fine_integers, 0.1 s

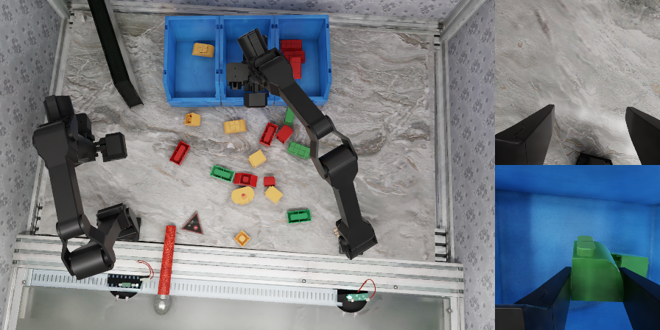R 453 0 79, 39 26 -88, 91 6 42, 29. L 169 371 150, 7 2 -100, 24 -97 0, 51. Camera -53 -26 1223, 20 1 -98, 6 -100 0
45254,-4,7915,19516,21981,7077,2851,16903,37137,14973,-31092,-3752,-1197,5117

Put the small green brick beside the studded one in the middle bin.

46636,55,6093,19570,21937,7005,0,13771,39972,15039,-30104,-9029,-600,5228
